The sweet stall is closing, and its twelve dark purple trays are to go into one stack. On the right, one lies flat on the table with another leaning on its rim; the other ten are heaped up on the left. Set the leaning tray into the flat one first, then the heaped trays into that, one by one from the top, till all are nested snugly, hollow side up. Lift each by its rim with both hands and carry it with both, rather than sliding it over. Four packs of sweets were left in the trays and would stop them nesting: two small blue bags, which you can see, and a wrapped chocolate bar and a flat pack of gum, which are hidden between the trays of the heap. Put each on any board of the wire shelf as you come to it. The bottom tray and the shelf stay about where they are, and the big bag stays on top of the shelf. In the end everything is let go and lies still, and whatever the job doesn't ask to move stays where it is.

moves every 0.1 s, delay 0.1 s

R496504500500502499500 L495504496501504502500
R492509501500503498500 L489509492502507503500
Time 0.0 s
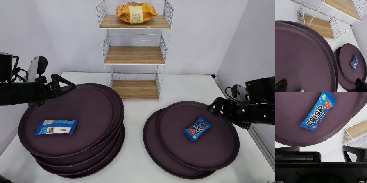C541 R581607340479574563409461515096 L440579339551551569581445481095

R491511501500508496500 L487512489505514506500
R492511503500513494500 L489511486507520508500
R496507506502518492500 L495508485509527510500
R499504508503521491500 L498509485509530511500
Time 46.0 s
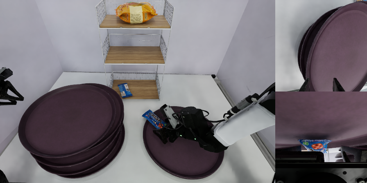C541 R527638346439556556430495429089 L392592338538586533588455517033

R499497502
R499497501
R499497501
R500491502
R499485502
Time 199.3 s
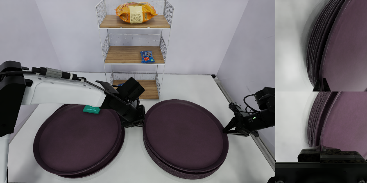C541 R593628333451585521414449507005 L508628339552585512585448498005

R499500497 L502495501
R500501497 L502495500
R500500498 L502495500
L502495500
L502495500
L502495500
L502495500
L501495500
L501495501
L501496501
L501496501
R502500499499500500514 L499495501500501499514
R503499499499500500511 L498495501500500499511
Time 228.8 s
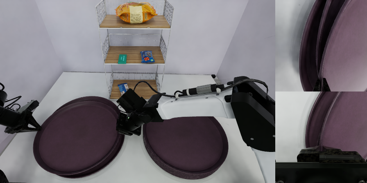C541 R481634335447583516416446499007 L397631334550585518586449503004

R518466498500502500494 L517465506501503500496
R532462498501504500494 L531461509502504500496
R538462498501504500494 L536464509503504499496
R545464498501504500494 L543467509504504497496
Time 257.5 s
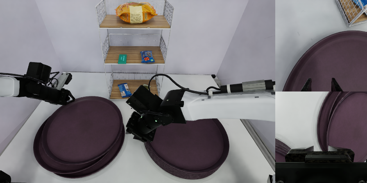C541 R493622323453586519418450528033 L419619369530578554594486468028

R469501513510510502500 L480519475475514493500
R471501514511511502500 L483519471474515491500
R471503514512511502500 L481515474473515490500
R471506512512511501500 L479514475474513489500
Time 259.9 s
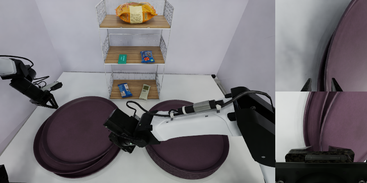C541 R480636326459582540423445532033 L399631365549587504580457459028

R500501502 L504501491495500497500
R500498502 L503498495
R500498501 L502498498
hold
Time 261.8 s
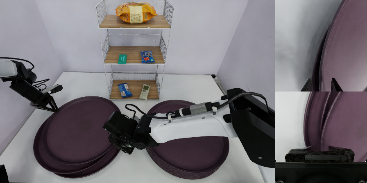C541 R480637327459581542423445532033 L400632362552585499578451462028

R497503502499500500485 L503504501501499500490
R496503502499500500490 L503504501501499500493
R496503502499500500494 L502504500500499500494
R496503502499500500495 L503503498500500500495
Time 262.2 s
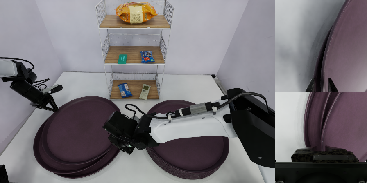C541 R480637327459581542423445532019 L400633362552585500579452462018

R496503502 L503503498
R496503502 L503503497
R496502502 L502503497
R496500502 L502502497
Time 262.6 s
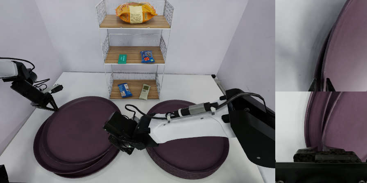C541 R480638327460582541423445532015 L401633362552585500579452462014

R498498501500500501495 L501499499500500500495
R499497500500500501495 L500498500500500500495
R500497500500500501487 L499497500500500500487
R501497500500500500490 L499497501500500500490
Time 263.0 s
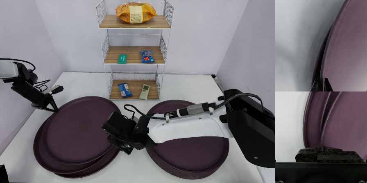C541 R479638327459582541423445533008 L401634362553585500579451462007

R500500500500500499494 L499500501501500501494
R499502500501498499494 L500502500501500501494
R499502500501498499495 L500502500501500501494
R499502501502498499495 L500502500
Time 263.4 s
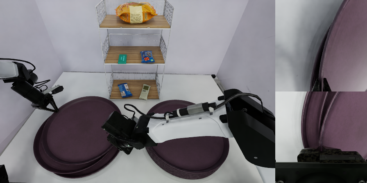C541 R478638327459582541424444535006 L401634362553585500579451462006

R499502501502498499495 L500502500
R499502501502498499495 L500502500
R499502501502498499495 L500502500
R499502501502498499495 L500502500
R499502502502498499495 L500502500
R500502502502498499495 L500502500
R499502501 L500502500
R500494500501499499495 L499494500
R501486500500500500495 L499485501
R503477501 L500477499
R505468502499498500495 L501469497500498500494
R521458503499495500495 L514459490500495500494
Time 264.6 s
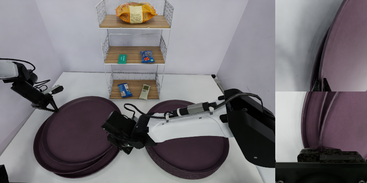C541 R478638327459582541424445535006 L401633362553585500579451462006

R537448503499492500495 L526450482499492499494
R549447499499489499495 L538451477499491498494
R555452496499490499495 L545459476497491497494
R553463495499491499495 L546470478497491496494
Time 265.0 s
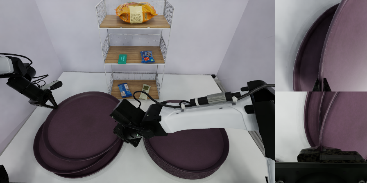C541 R486628329457582537422446531006 L407623358551586505581453466006

R539476495499493499495 L534482485496493496494
R539480495500494499495 L535485486496493496494
R541480496500494499495 L538483488497494496494
R549479496501494500495 L545482485497493496494
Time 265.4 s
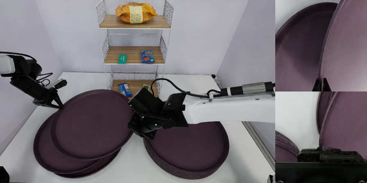C541 R498622329456584533420447527006 L417618354552585506583452471006

R540479496501494500495 L538481488498494496494
R540481497502494500495 L538482490499494496494
R541483498501495500495 L539484490498494497494
R548485498501495500495 L546486489498494497494
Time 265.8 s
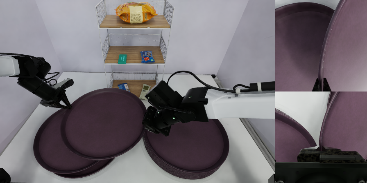C541 R510618330456584530418448524006 L428615351552585508583451475006

R539486496501495500495 L539486492498494497494
R539487497502496500495 L539486494499495497494
R540489498502496501495 L540488495499495497494
R547491499501497501495 L546490494498495497494
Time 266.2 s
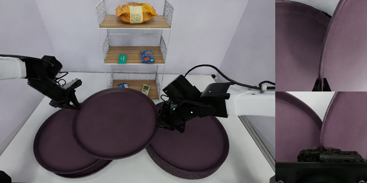C541 R522615331455585527417449522006 L439613349552585508584450478006

R539490497502497501495 L540490495498495497494
R538491498503497501495 L540490497499496497494
R539492499503498501495 L540490499500496497494
R546493500503498501495 L546490500500496497494
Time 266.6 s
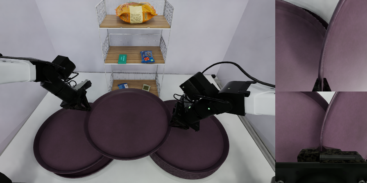C541 R534614331455586524416450521006 L451613346552585508584450481006

R538492500503498501495 L540490502500496497494
R539493499503499501495 L542491505500497497494
R540495499503501501495 L544493508500498497494
R546497498503501501495 L551494508
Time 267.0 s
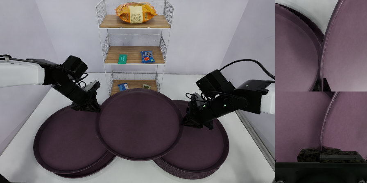C541 R546613331454586523416450518006 L462612345553585508584449483005

R538496497503501501495 L543494508501498498494
R538496496503501501495 L542493507
R539498495503501501495 L543493507501499498494
R545499493503502501495 L550495507
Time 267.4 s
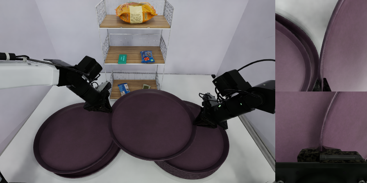C541 R558613332454586523416450519006 L474612344553584507584449484005

R536499493503502501495 L541496507
R535500491 L540496506
R535501490502502501495 L541496506502500499495
R535502491 L540495507
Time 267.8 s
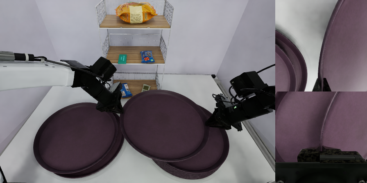C541 R570613331454585524416449519006 L486613344554584506584448483005

R536504487 L542498506502501499495
R535505486501502501495 L540499505
R534507486501503501495 L540500506502501499495
R532508485501503501495 L538501506
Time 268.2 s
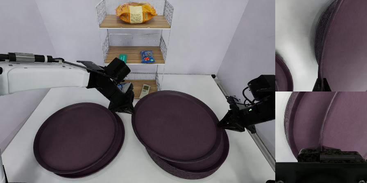C541 R582615330454585526417449520006 L498614344554584506583448482005

R525510486 L531503507501501500495
R520510487501503501495 L526504507502501500495
R511508490 L517501508
R505510491 L511504508
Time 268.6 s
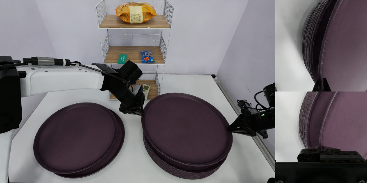C541 R591617327455585527417449523006 L508617344554584504583447480005

R501511493 L507505509
R501513494 L507507510502500500495
R501510495 L506505511
R501509497 L506505512503499499495
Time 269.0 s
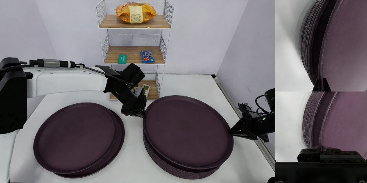C541 R592620325454585526418448524006 L509619343553584502583448480005

R500509499 L506505512504499499495
R500510500 L505506512504499499495
R500512500 L505508512504499499495
R500512500 L505509512504499498495
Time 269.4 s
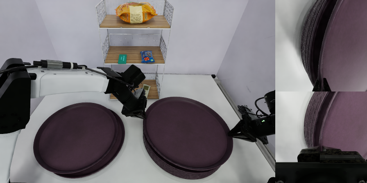C541 R592622325454585527418448525006 L509621343553585502583448479005

R500509499 L505507511504499498495
R500506499 L505504511504499498495
R500504499 L505502511504499498495
R500503499 L505501511504499498495
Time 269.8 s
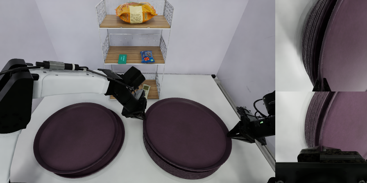C541 R592624325454585527418448524006 L509622343553585502583448479005

R500503498 L504502511503499498495
R500503498 L505501511503499498495
R500501498 L505500510503499498495
L505498508503499498495
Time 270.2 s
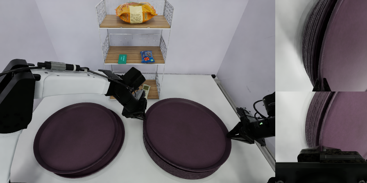C541 R592625325454584528418447524006 L509623344553585502583448478005

R499498499 L503496507502498499495
R499499499 L502496506
R498500498 L502497505
R498500498 L502497504
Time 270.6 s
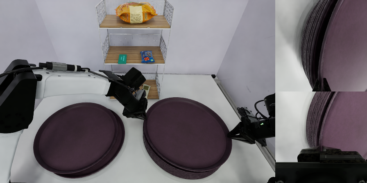C541 R593625325455584530418448524006 L510624345554584503582448477005

R498500498 L502497504
R498500498 L502496503
R498500498 L501496503
R498500498 L501496503
R498500498 L501496503
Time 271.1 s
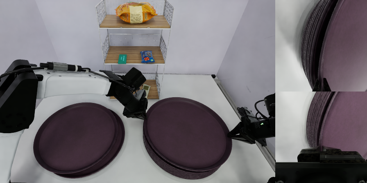C541 R593625326455584530418448524006 L510624345554584503583448477005

R498500498 L501496502
R498500498 L501497502
R498500498 L501497502
R498500498 L501497502
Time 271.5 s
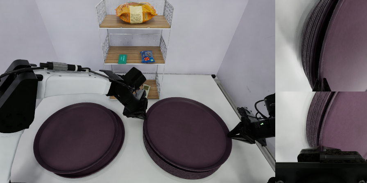C541 R593625326455584530418448524006 L510624345554584503583448478005

R500499498499500501514 L499496503501499499514
R503497497499500501511 L496494503501499499511
R505496497499500500523 L494493503501501499523
R508494499499502501513 L490495498500504500513
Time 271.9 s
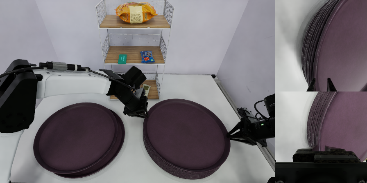C541 R593625324455585528417449522018 L511622347554584507583448482018

R509489501500503501514 L486494495500506501513
R511485503500504501505 L484491493500507502505
R507474505501503502500 L486482491500507502500
R504466507501502503500 L487473488499508502500
